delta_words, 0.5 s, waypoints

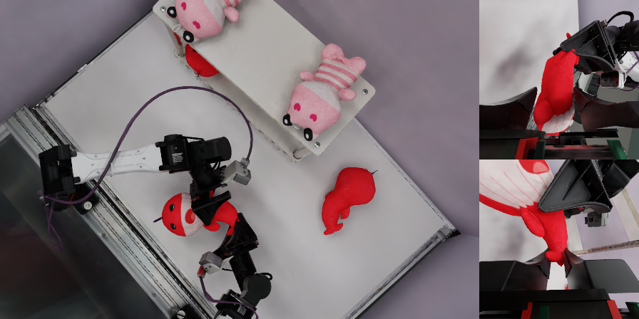R -14 1030 -97, -39 18 90, 50 -78 37, 24. L -86 1028 -72, 39 54 -75, 9 -83 -55, 83. Camera 1191, 0 100 6, 100 0 0

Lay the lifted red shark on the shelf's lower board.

R down 2 tipaway 0 close 24 L left 2 up 7 tipaway 0 close 66
